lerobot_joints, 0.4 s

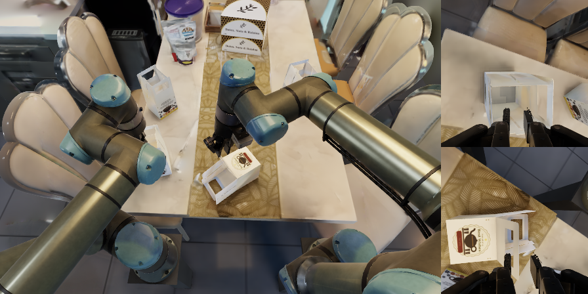R joints 120 -100 110 -103 -83 0, 279 68 246, -5 13 -99, -52 84 13, 27. L joints 64 -129 131 -104 -80 50, 325 331 242, 26 8 -96, 93 26 27, 19. Camera -146 49 942, 53 3 -85, 3 -100 -2
{"right_j1.pos": 120.3, "right_j2.pos": -99.6, "right_j3.pos": 110.3, "right_j4.pos": -102.9, "right_j5.pos": -83.0, "right_j6.pos": -0.4, "right_grip.pos": 30, "left_j1.pos": 64.0, "left_j2.pos": -129.2, "left_j3.pos": 130.9, "left_j4.pos": -103.8, "left_j5.pos": -80.0, "left_j6.pos": 50.0, "left_grip.pos": 22}

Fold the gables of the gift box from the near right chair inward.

{"right_j1.pos": 125.0, "right_j2.pos": -97.6, "right_j3.pos": 108.7, "right_j4.pos": -103.0, "right_j5.pos": -88.1, "right_j6.pos": 3.6, "right_grip.pos": 30, "left_j1.pos": 64.0, "left_j2.pos": -129.2, "left_j3.pos": 130.9, "left_j4.pos": -103.8, "left_j5.pos": -80.0, "left_j6.pos": 50.0, "left_grip.pos": 23}
